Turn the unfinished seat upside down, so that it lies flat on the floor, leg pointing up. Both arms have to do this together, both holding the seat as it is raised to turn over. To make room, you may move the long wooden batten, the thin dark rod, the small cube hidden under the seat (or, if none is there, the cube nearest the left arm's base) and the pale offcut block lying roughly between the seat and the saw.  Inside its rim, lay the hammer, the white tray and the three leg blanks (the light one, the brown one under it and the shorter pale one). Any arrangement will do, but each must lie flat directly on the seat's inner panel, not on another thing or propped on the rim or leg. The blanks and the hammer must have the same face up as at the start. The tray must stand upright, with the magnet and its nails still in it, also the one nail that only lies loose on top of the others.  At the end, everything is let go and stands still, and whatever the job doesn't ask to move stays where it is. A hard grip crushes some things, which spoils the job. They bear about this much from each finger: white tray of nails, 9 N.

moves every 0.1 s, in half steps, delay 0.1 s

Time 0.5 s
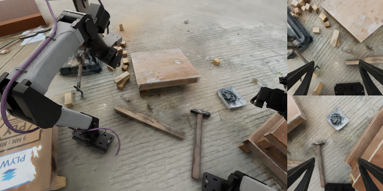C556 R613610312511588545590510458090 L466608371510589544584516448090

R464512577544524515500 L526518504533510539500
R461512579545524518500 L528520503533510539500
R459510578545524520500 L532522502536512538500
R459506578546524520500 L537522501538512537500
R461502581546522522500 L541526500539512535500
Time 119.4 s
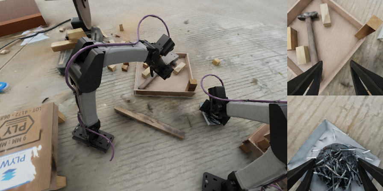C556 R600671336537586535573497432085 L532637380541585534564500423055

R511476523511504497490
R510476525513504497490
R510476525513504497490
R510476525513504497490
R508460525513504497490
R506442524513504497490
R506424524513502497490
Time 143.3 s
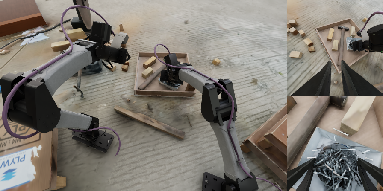C556 R548668397511584554598500480085 L483614386550564558584481449019

R501508496
R501508496
R501508496
R501508496
R501508496
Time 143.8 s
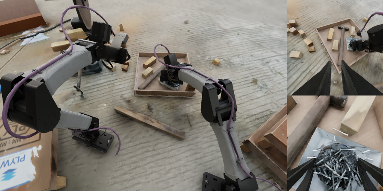C556 R548668397512583554598500479085 L483614386550564558584481449019

R500506494
R501506494
R501506494
R500506494
R500506494496500499514 L500500500500500500540
R500506494496500499506 L500500500500500500540
R500506494496500499506 L500500500500500500540
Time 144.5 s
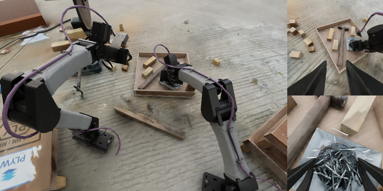C556 R548667398512582556598500479087 L483614386550564558584481449049

R501514482488498499500 L500500500500500500531
R499506473484496500500 L500500500500500500521
R500494469484496500500 L500500500500500500506
R500476467484496500500
R499456465485496500500
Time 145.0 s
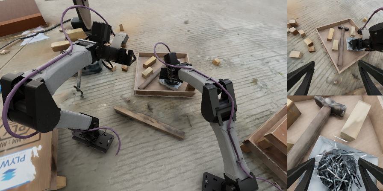C556 R548665400513580558598501478089 L483614386550564558584481449089

R500440461485496500500
R501434457487496501500
R505442450485496500500
R506460446484496500500
R507480446482498498500
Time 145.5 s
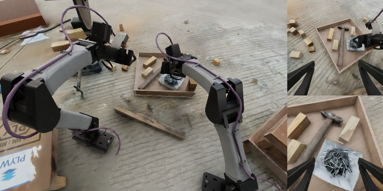C556 R548649398512579560598502478089 L483614386550564558584481449089

R506510450478498497500
R506524450476498496500
R508528452476498496500
R510522453478498497500
R509514455480498497500
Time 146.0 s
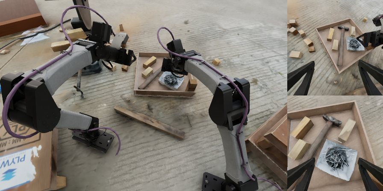C556 R548643395512579560598502478089 L483614386550564558584481449089

R509510457482498498500
R508510459482498498500
R509514457482498498500
R508522459480496497500
R507528463480496497500
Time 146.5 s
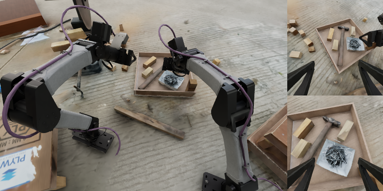C556 R549640393512579560598502478089 L483614386550564558584481449089

R504530466480498497500
R504532466480496497500
R504532468482496498500
R503530470482496498500
R503528472484498498500
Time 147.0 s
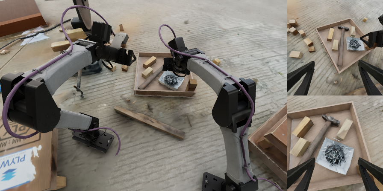C556 R549640392512580559598501478089 L483614386550564558584481449089

R502518478488498499500
R502512486492498500500
R500506492
hold
hold
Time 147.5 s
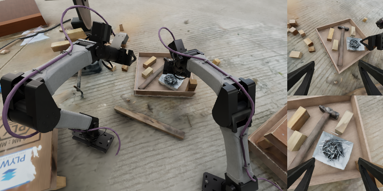C556 R549643388512584553598499479089 L483614386550564558584481449089

R501496502
R501498502
hold
hold
R501498504
R501498504
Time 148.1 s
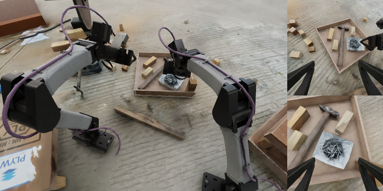C556 R549643388512584553598499479089 L483614386550564558584481449089

R501498504
R501498504
R499498504
R501498504
R501498504
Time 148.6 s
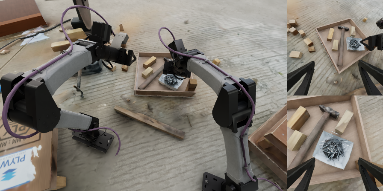C556 R549643388512584553598499479089 L483614386550564558584481449089

R501498504
hold
hold
hold
hold
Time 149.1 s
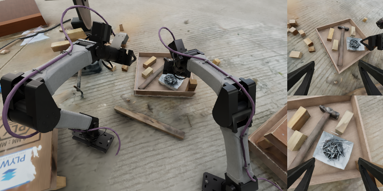C556 R549643388512584553598500479089 L483614386550564558584481449089

done
